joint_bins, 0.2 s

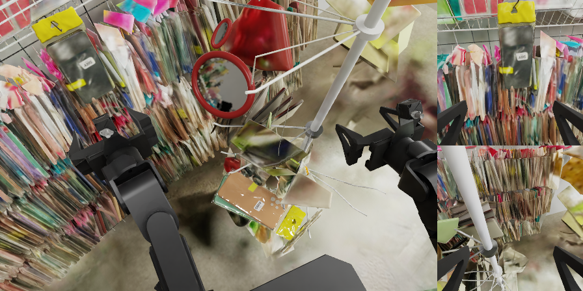R joints 13 6 -3 -123 -6 -1 41, 376 -232 832, 93 -1 -36, 0 -100 1, 99. L joints 13 1 0 95 -5 8 -28, 549 230 856, 97 17 -15, 16 -99 -3, 99. Camera 186 153 1380, 41 -17 -90, -39 -92 0

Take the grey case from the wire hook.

128 128 128 128 128 128 128 253 142 128 120 108 128 145 145 253
